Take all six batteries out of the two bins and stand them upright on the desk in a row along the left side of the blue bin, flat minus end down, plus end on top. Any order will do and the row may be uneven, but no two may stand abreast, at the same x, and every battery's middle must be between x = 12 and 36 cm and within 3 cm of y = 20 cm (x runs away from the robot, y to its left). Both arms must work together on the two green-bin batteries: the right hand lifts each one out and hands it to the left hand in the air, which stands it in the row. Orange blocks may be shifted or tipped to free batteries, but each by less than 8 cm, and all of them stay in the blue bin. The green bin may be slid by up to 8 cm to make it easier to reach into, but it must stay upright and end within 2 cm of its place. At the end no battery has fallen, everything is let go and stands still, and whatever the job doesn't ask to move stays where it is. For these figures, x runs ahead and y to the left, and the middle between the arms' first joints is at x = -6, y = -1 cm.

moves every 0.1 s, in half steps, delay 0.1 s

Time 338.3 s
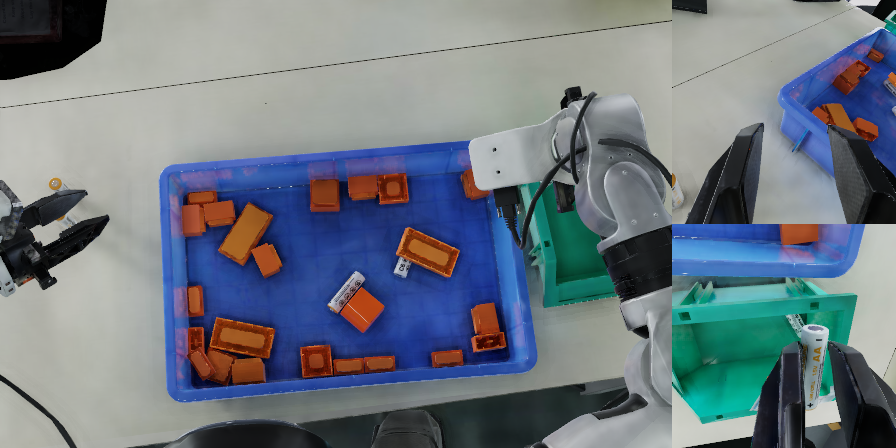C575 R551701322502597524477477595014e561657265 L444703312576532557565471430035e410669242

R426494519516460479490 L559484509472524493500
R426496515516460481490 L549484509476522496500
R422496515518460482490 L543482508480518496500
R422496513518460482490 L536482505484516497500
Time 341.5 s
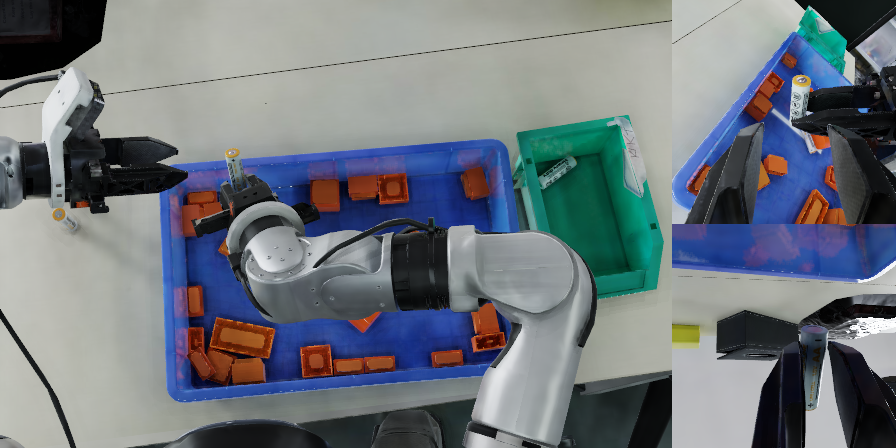C575 R474697315469566568408496462014e535656282 L466688316592536519537444426035e422663264

R494494499 L506496501
R494492499 L504498500
R494492499
R496494500
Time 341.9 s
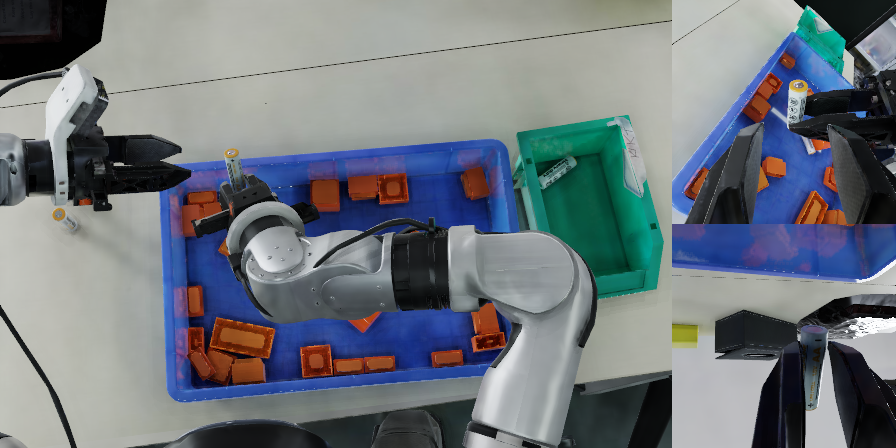C575 R473697315468566568408496461014e535656282 L467688316592536518536444425035e423663264

R496496500
R496496500
hold
hold
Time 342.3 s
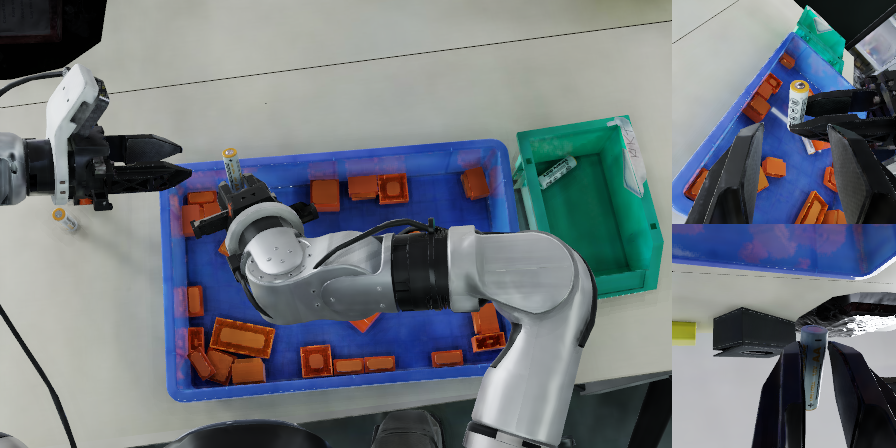C575 R473696315467565568408496460013e535656282 L467688316592536518536444425035e423663264

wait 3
L520502502504504500492
L536506505506504501492
L535504507508504501495
L531502507506502499500
L526504506
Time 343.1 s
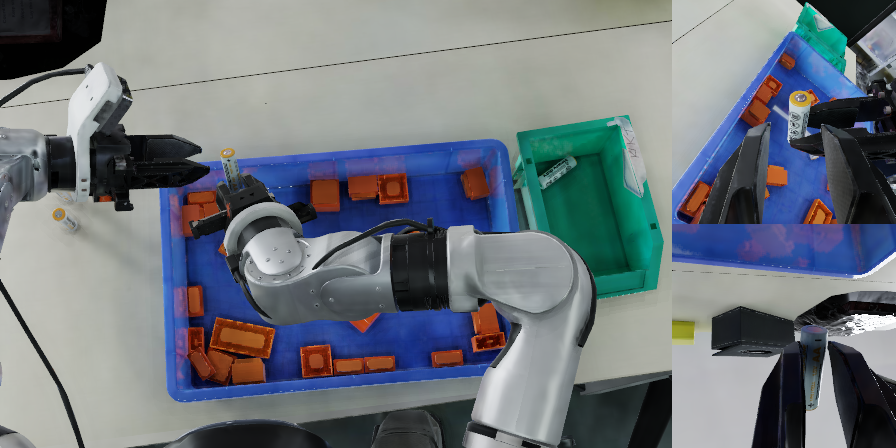C575 R473696315467565568409496460013e535656282 L472689317591537517536446424027e424664266

L524504504
L520504504
L514502503
L514500503
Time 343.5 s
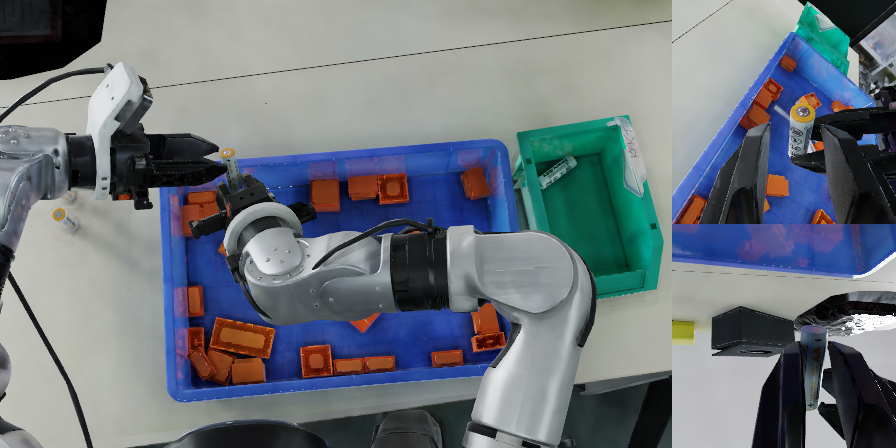C575 R473696315467565568409496460013e535656282 L475691318591537517536447423027e425665267

L514500503
L514502503
L512500501502500498493
L510498501502500498493
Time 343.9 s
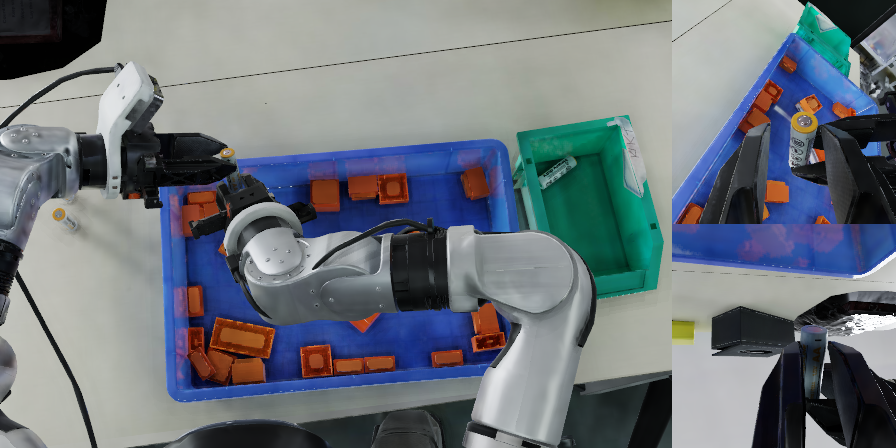C575 R473696315467565568409496460013e535656282 L477692318591537517536447423025e426665267

L508498501500500496476
L506498501500500496479
L504498502500498498487
L504498502502500498487
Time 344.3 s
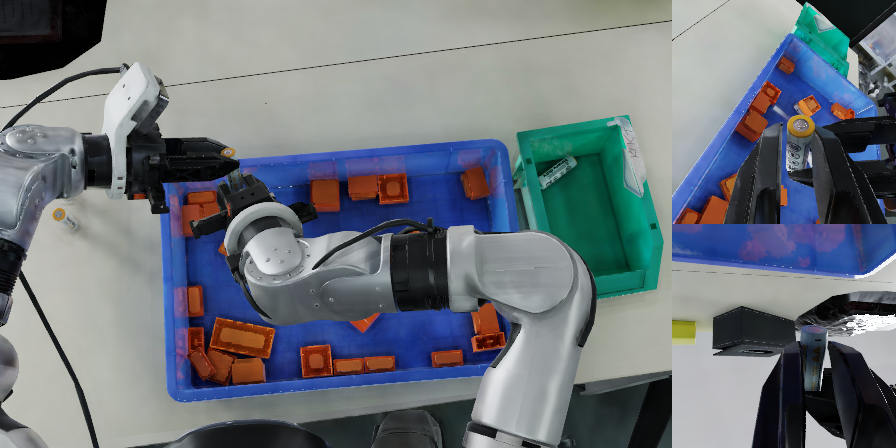C575 R473696315467565569408496460013e535656282 L478692318592537516535447423013e426666267

L502498502502500498487
hold
R498500498500500500514
R498498498500500500510 L502496502
R500496500500500500507 L502496502
R504496502 L500494498
R507488493 L496492498
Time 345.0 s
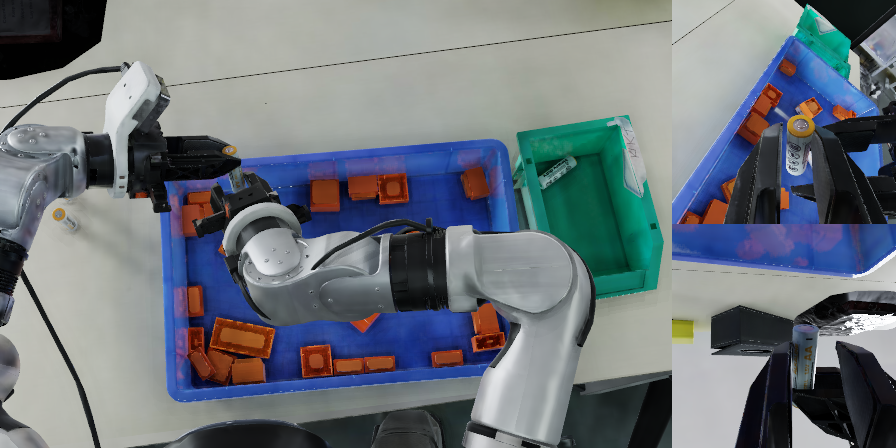C575 R473695315467565569409496460023e535656282 L478691318592537517535447423013e427666267

R511482485 L492492497
R517472471 L480488496
R521466464 L469484493
R525472488493514505514 L455492490504496502490
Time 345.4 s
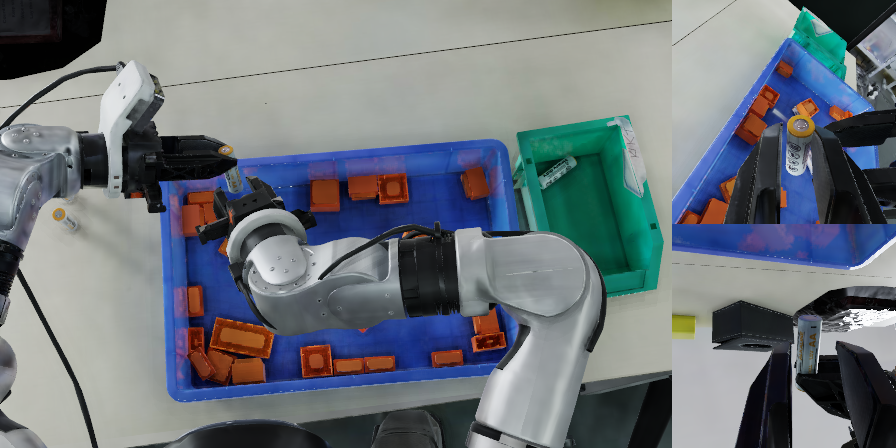C575 R474691312467564569409496459023e536654281 L477690318592535517534447422013e425665266

R530480519485528511514 L445502485508492505490
R537490538483536512508 L438514478517490508490
R544492542483538510500 L436514476525488508490
R539494532487530509500 L450510479524492506490
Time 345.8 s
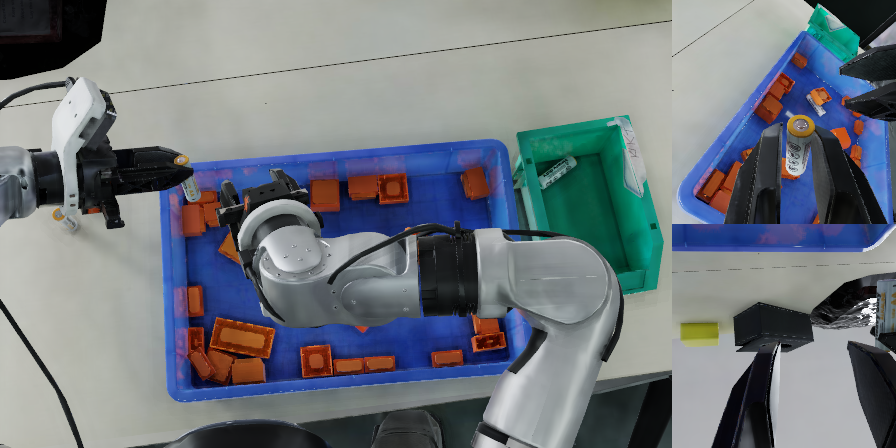C575 R479688314472567569405488472036e539652280 L466692316589538525542453422013e419665260

R547500530485530509500 L453510482524492504490
R555504531483530510500 L446514481528488507490
R550506527485526509500 L447514483524488506490
R552506523485526509500 L451510483526490506490
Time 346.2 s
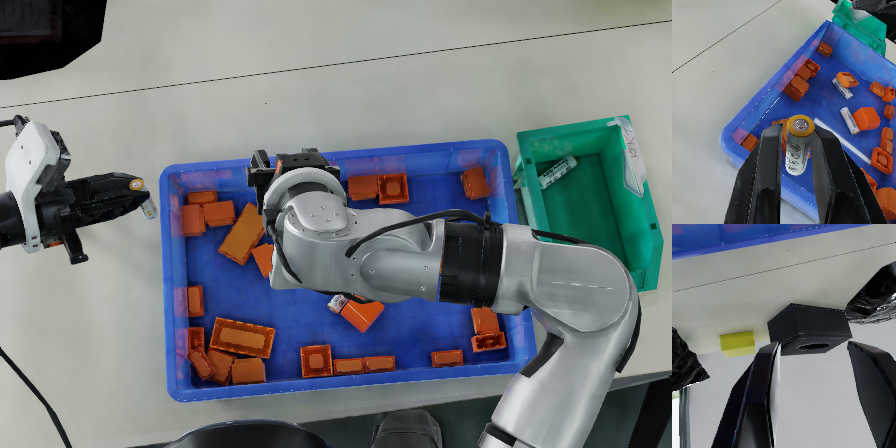C575 R487687320479571567402481490036e543652279 L455696312585538537550465421013e413666250

R562508524485530511500 L443516485528488507490
R558508521485526509500 L443514485524488506490
R559512517485526509500 L445514487526490506490
R567514516485528511500 L437518484527488509490
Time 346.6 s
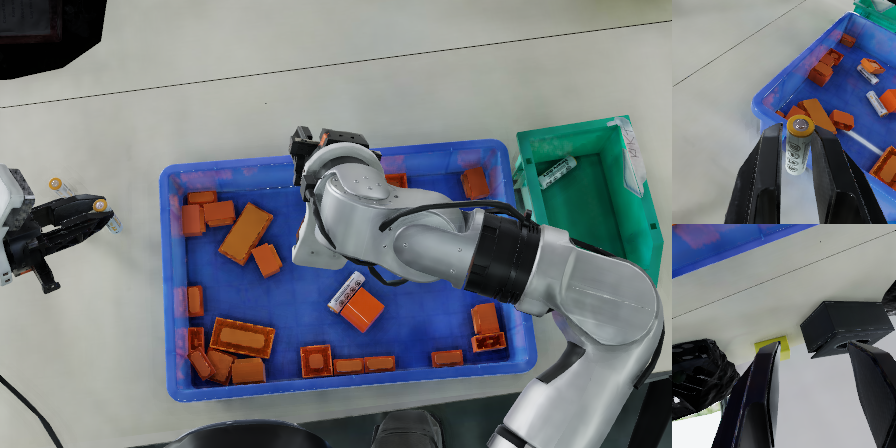C575 R496687324485575564403475507036e547652276 L446700309581535547556477420013e410667243

R565514516485526509500 L437522484523488508490
R565514514485526509500 L437522484523488508490
R571516513485526511500 L433530484521488508490
R569516510485526509500 L439532484517490508490
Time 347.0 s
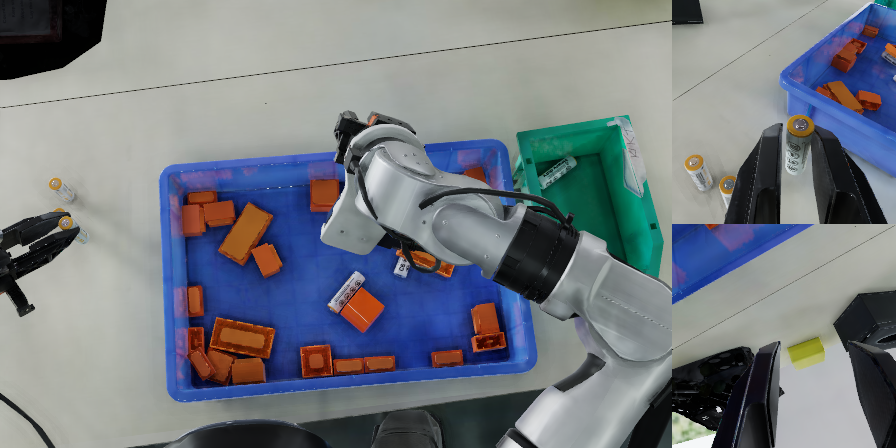C575 R507689327490579560407470524036e552653273 L436705306576531557562490423013e409670239

R570518508485526511500e524514482 L461538492512494505490
R574520507485528511500e522516482 L480550496506496505490
R570518506487526509500 L488550495
R568514506487526509500 L489550491497498506490
